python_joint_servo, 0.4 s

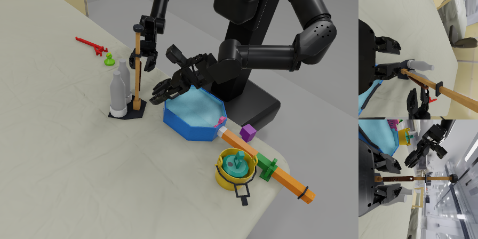R joints -4 -42 46 -98 -30 -20 -1, 444 -53 196, 75 66 -7, 66 -75 0, 36. L joints -60 57 -80 -108 68 33 1, 493 105 181, 45 -54 -71, -76 -64 0, 29. Camera 989 687 865, -52 -46 -72, -75 65 13
right.servo_j([-0.068, -0.738, 0.808, -1.711, -0.519, -0.347, -0.023])
right.gripper.move(0.036)
left.servo_j([-1.055, 1.001, -1.391, -1.884, 1.184, 0.568, 0.025])
left.gripper.move(0.029)

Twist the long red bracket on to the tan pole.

right.servo_j([-0.001, -0.811, 0.794, -1.754, -0.525, -0.397, -0.037])
right.gripper.move(0.037)
